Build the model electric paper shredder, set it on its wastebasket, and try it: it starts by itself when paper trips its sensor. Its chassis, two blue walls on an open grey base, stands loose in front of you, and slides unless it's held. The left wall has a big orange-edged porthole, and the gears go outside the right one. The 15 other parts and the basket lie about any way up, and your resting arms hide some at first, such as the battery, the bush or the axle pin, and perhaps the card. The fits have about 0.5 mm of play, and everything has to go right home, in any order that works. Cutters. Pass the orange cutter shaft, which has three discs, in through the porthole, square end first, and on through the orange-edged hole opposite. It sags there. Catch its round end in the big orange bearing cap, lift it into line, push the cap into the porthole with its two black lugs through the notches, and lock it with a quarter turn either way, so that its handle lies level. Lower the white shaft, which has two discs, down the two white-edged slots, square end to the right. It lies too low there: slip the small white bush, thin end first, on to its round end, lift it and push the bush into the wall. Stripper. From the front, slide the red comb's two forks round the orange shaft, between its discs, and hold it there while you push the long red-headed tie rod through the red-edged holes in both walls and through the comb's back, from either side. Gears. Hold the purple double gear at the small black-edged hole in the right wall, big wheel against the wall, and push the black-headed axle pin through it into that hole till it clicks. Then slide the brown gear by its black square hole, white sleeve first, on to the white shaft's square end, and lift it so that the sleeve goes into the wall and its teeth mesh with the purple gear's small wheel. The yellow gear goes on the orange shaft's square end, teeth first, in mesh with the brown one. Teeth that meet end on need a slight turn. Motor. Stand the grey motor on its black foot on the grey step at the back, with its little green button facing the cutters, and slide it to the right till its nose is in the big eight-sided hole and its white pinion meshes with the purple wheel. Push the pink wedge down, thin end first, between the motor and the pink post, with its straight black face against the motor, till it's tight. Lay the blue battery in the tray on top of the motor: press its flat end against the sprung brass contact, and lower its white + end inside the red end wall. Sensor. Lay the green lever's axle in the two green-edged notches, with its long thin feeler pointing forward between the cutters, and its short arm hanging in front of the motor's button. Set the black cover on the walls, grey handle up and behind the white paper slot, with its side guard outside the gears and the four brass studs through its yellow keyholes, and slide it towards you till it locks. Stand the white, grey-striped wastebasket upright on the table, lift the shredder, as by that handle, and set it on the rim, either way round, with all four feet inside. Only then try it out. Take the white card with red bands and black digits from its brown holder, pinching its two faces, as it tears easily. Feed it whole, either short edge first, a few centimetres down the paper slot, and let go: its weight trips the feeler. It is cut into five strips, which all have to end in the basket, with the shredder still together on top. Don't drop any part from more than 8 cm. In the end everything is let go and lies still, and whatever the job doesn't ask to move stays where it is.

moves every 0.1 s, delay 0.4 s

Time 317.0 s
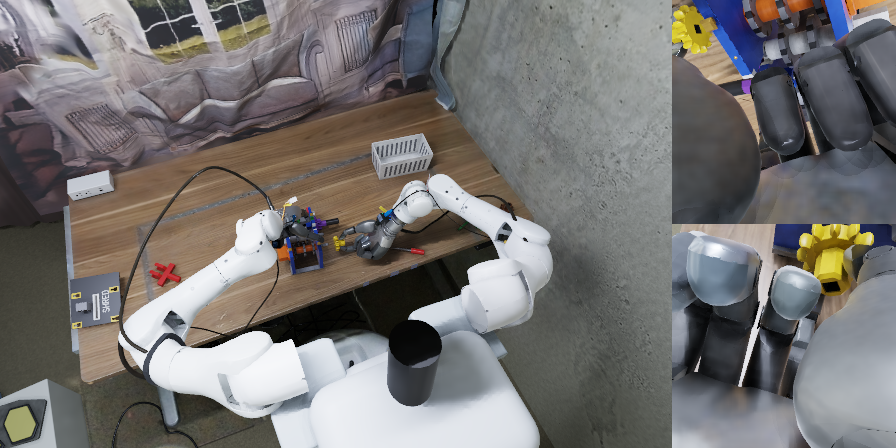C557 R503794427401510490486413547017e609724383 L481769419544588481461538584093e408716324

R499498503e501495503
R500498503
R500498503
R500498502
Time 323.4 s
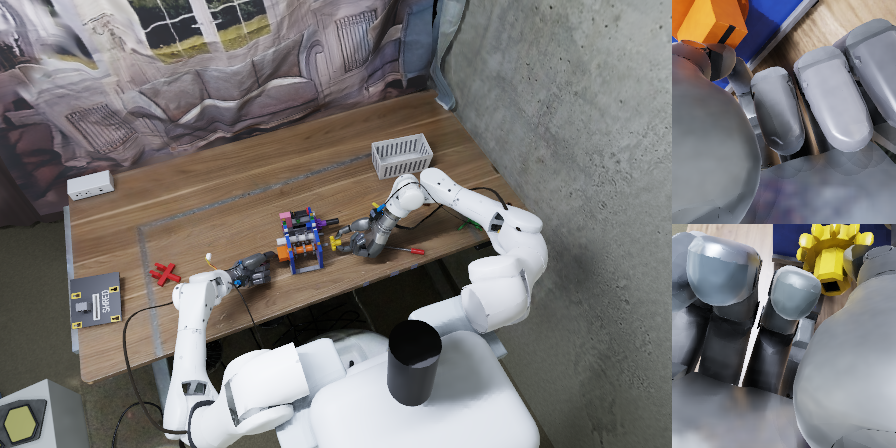C557 R501793427402515488481417552016e606720388 L454795417593508536483596521000e426745293

hold
hold
R499500500
R497500500499500501490
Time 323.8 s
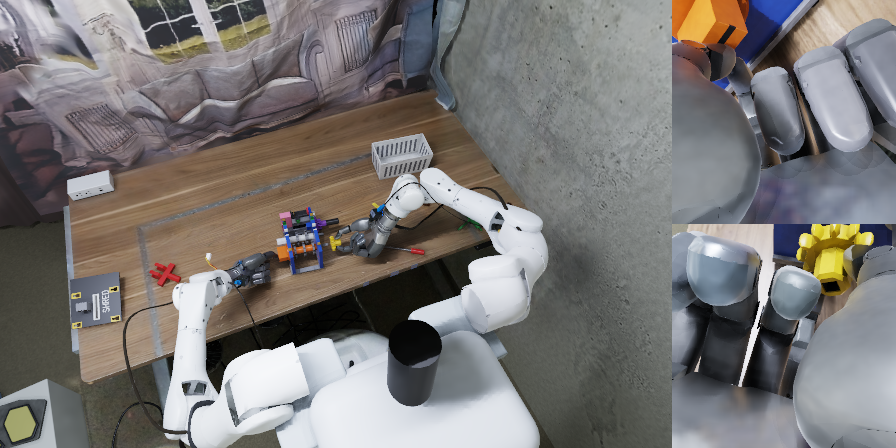C557 R501793427402515489481417552016e606720388 L454795417593509536483596521000e426745293

R495500499
R495500498
R495500498e498493506
R496500499e498492507
R497501499
R496501499
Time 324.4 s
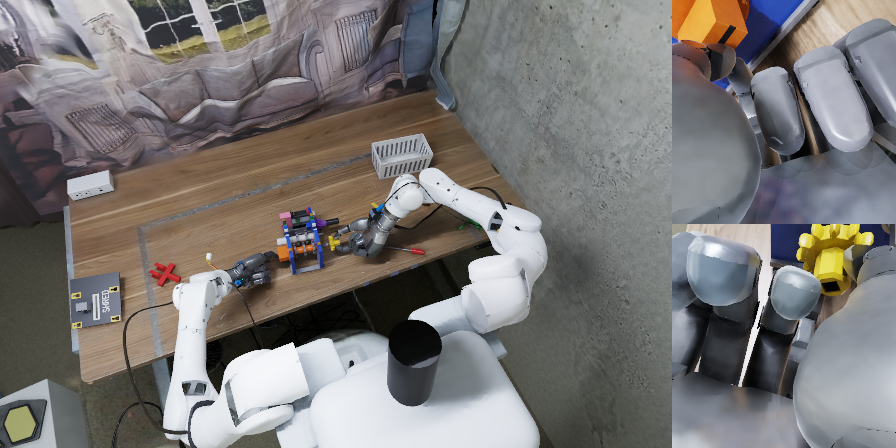C557 R500793427402514489482417553016e605720389 L455795417593508536483596521000e426745293

R495500498
R495500498
R497500499e498496504
Re498495504
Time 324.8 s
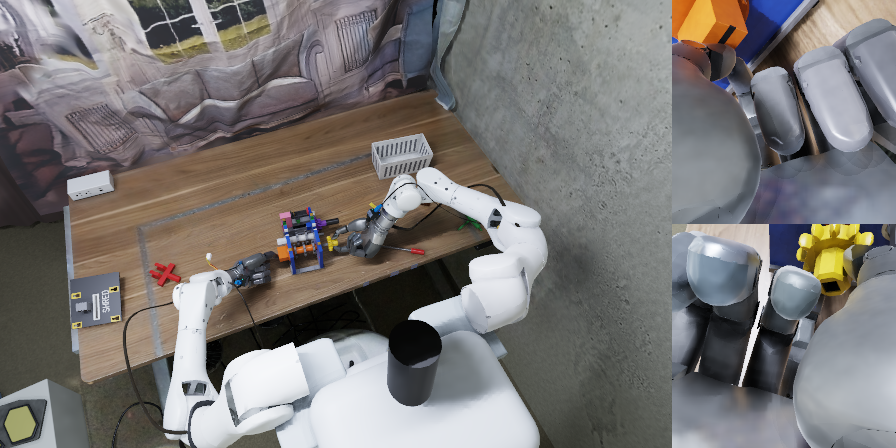C557 R498793427402514489482417553016e605718390 L455795417593508536483596521000e426745293

hold
hold
hold
hold
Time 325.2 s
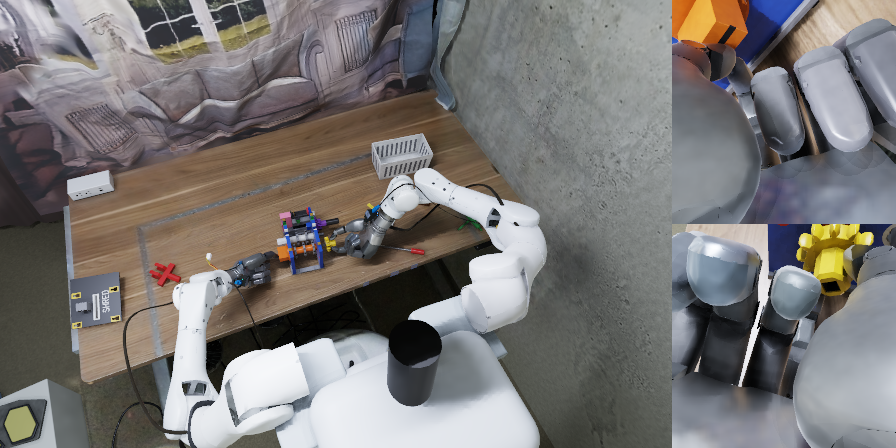C557 R497793426402514489482417553016e604718391 L455795417593508536483596521000e426745293

R500500500502500500490
R500500500505499501490
R500500499506499502490
R500500499506500502490
R499500499507500502490
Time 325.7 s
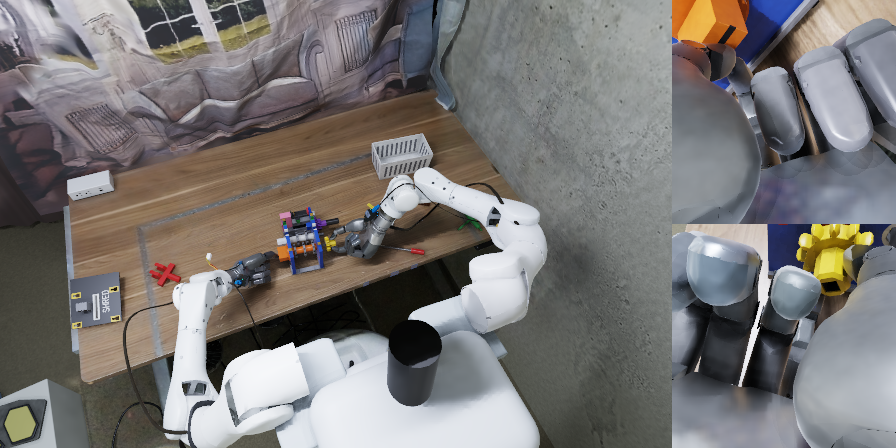C557 R497793426402514489482417552016e605717391 L455795417593508536483596521000e426745293

R499500499507500502490
R500500499506500502490
R500500499506500502490
R500500500507500501490
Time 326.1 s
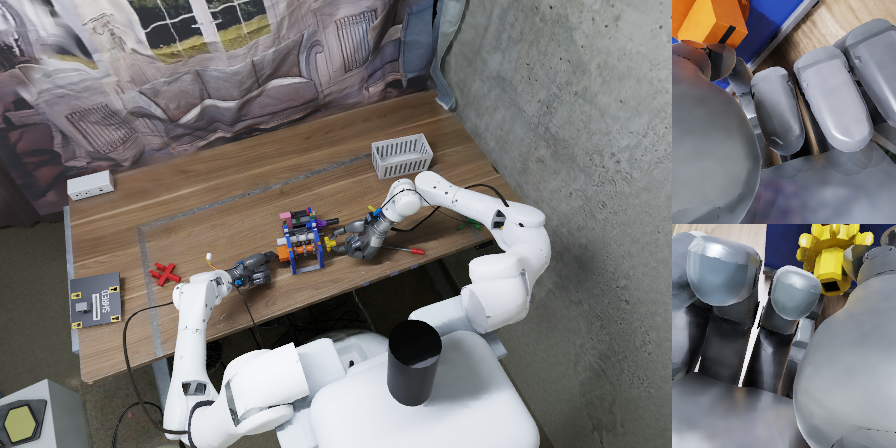C557 R497793426401513489484412544016e608717389 L455795417593508536483596521000e426745293

R500500500507500501490
R500499500507500502490
R500500499506500502490
R500500499506500502490
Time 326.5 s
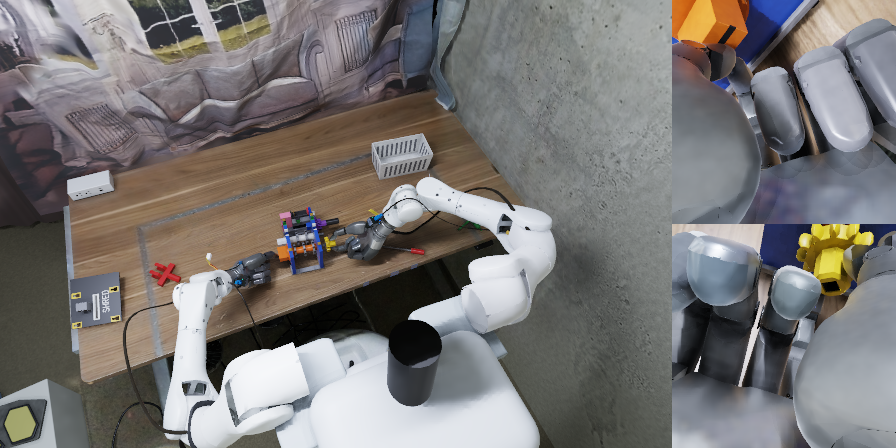C557 R497793426401512490485408536016e611718386 L455795417593508536483596521000e426745293

R500500499507500502490
R498500499504500501490
R496500498
R495500499
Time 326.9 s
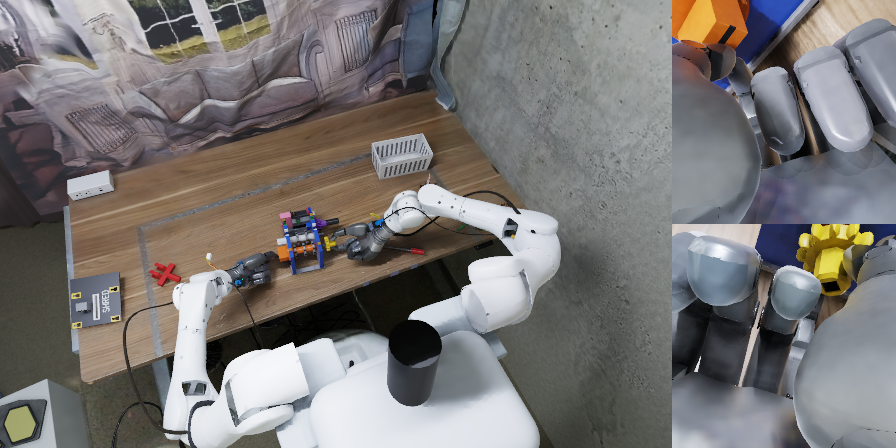C557 R497793426401510491488405527016e614718384 L455795417593508536483596521000e426745293

R495500499
R495500499
R496500499
R497500500
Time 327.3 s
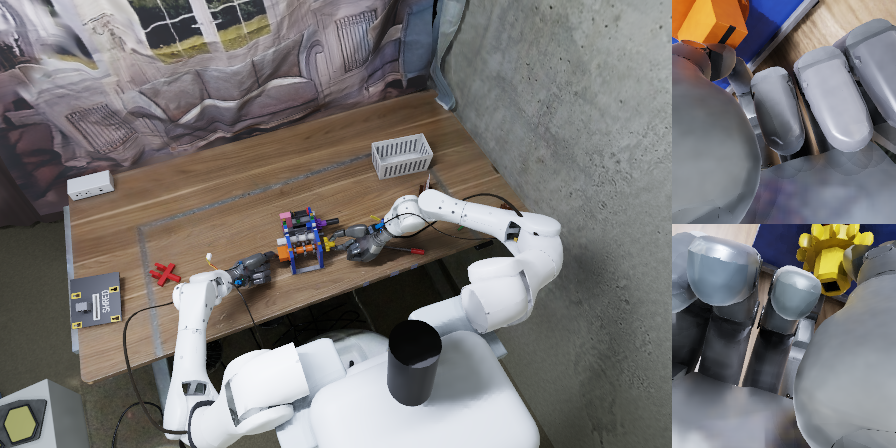C557 R496793426401509491489404524016e615718383 L455795417593508536483596521000e426745293

hold
hold
R500500500
hold
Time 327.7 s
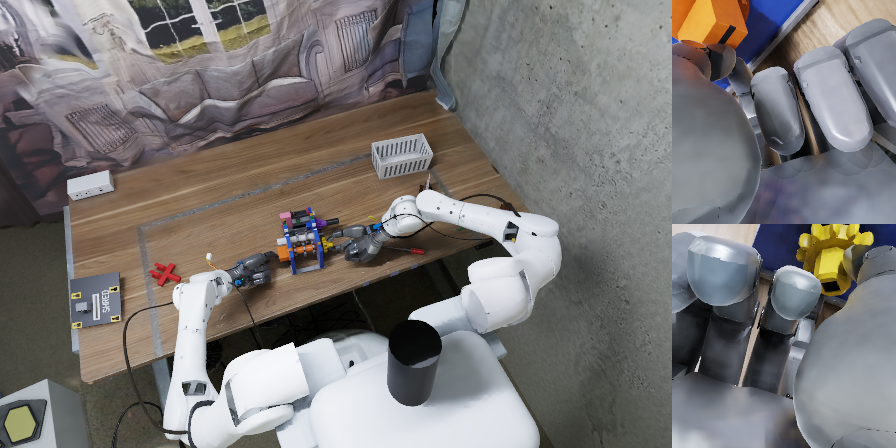C557 R495793426401510491489404524016e614719383 L455795417593508536483596521000e426745293

hold
hold
R500500500500500500518
R500500500500500500518
R500500500500500500513
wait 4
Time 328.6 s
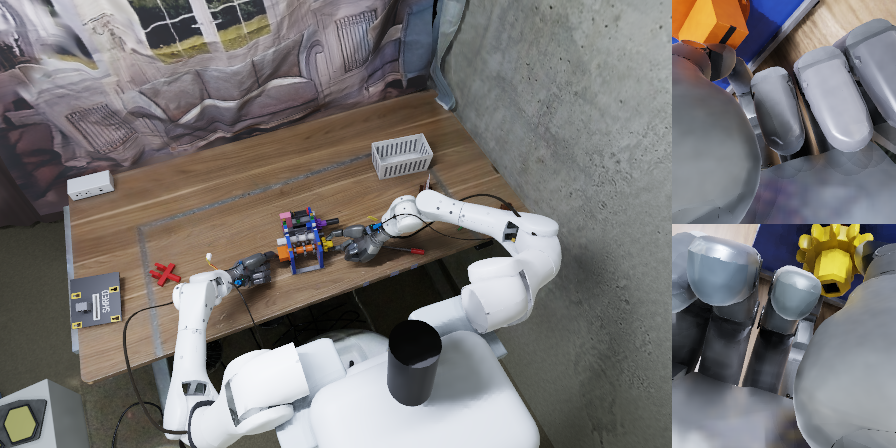C557 R494793426401510491489404524029e614719383 L455795417593508536483596521000e426745293

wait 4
R505500501
R510500502
R508500502
R507501501
R507500501
R509501502
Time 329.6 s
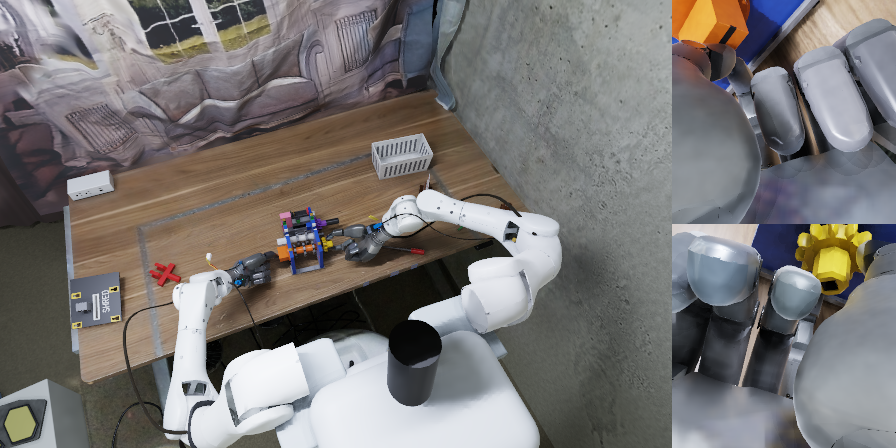C557 R496793426401509492489404524029e615718383 L455795417593508536483596521000e426745293

R508501502
R508501501
R509501502
R506501501
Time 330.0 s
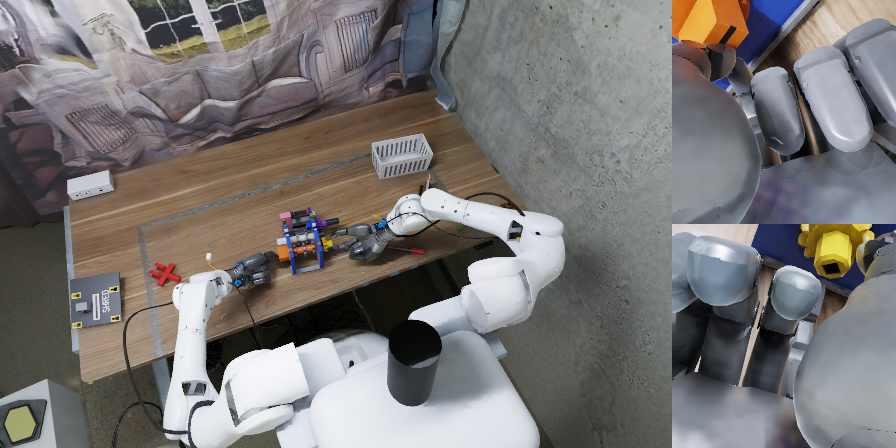C557 R499793427401509491489404524029e616717383 L455795417593508536483596521000e426745293

R503501500
hold
hold
hold
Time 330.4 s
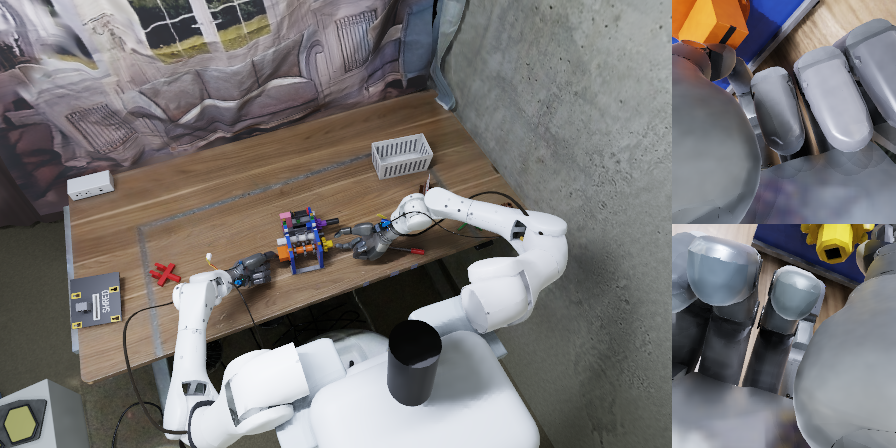C557 R501793428401509492489404524029e617716382 L455795417593508536483596521000e426745293

hold
R513500503502497498510
R526499507504495497510
R535499512506493495505
R536498513507492494500
R532497512506492495500
R532497512507492494500
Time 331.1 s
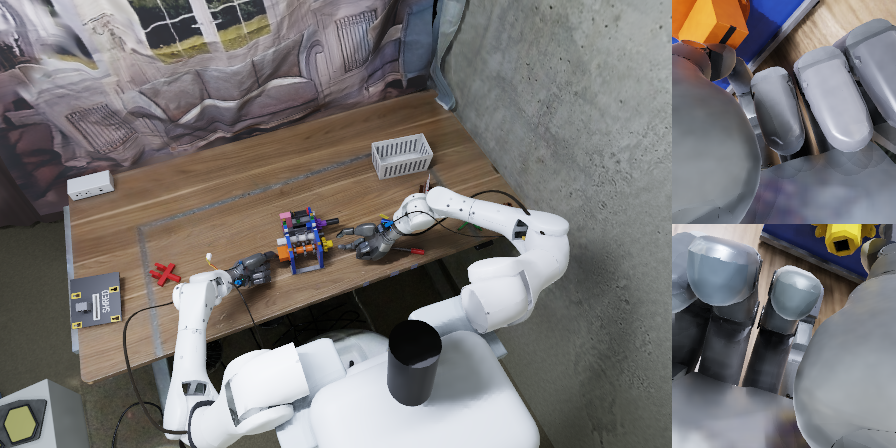C557 R506793428401512488486403521037e619714382 L455795417593508536483596521000e426745293

R534498511507491493500
R528497510506492494500
R527496510506491493500
R531497510507489491500
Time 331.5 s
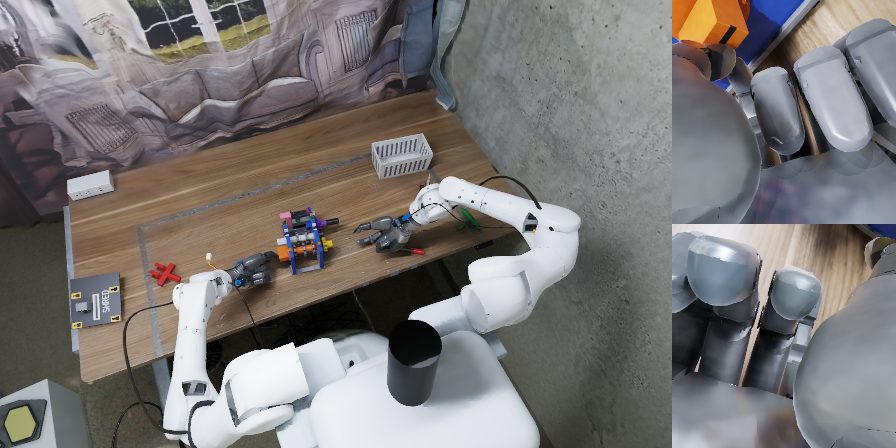C557 R520793432405522477476404510037e622708382 L455795417593508536483596521000e426745293

R525497509506492493500e502497500
R524497509505492493500e501498500
R528498508506489491500
R520498507504492494500
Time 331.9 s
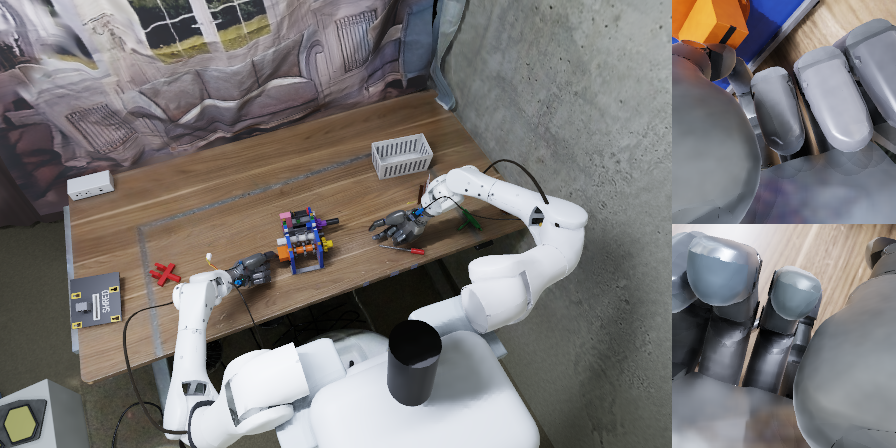C557 R533793435412535467464407496037e623704382 L455795417593508536483596521000e426745293

R520496507504492493500
R528499506506489490500
R519498506504493493500
R518498504504493493500
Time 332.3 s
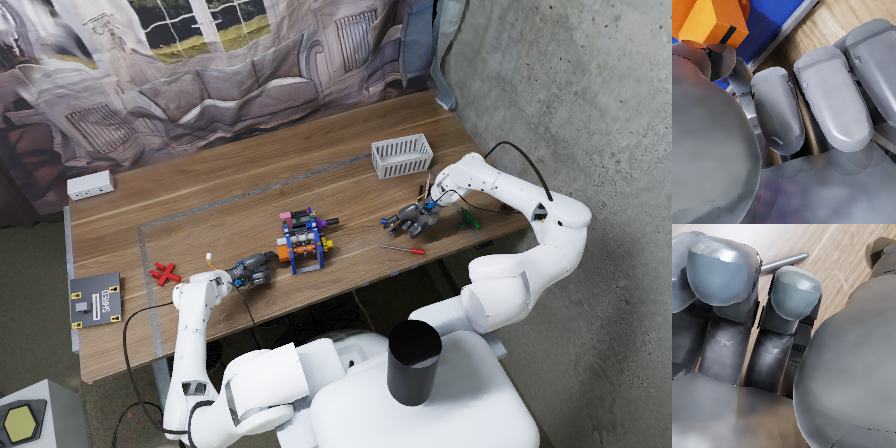C557 R543793439421546460456412484037e624702383 L455795417593508536483596521000e426745293

R526500506505490489500
R534498509506488486500
R532498507506488486500
R531498506505489486500
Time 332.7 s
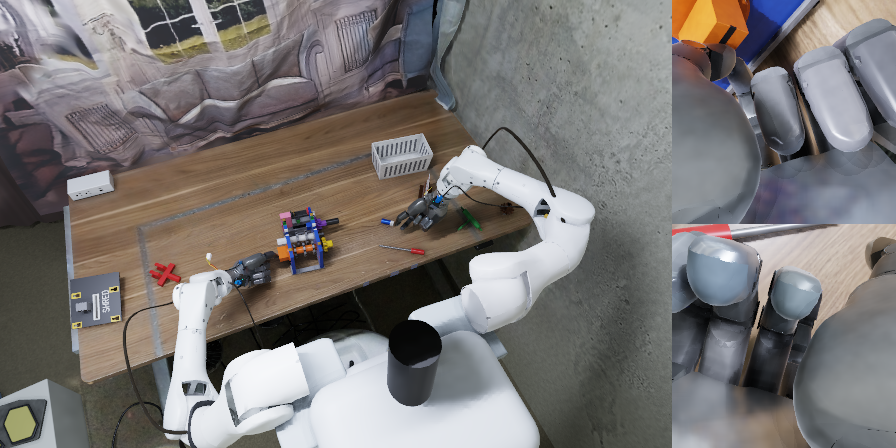C557 R552793441433558454448419473037e624699383 L455795417593508536483596521000e426745293

R532499506505490485500
R533500507505490484500
R533500506505490484500
R519501502502495491500
